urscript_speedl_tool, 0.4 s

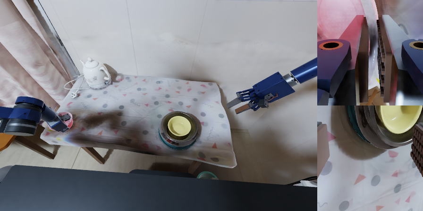R 305 443 340, -58 82 4, -81 -58 6, 49. L -483 620 353, -28 92 27, 66 39 -64, 5. Base. Head 4 51. Camera 671, 0 78 62, 100 0 0

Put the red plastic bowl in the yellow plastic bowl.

speedl(in_tool([0.000, 0.000, 0.000, 0.00, 0.00, 0.00]), a=5) # right
rq_move(85) # right
speedl(in_tool([0.002, -0.015, -0.039, 0.00, 0.00, 0.00]), a=5) # left
rq_move(255) # left
set_base([0.000, 0.000, 0.000])
set_head([0.00, 0.00])
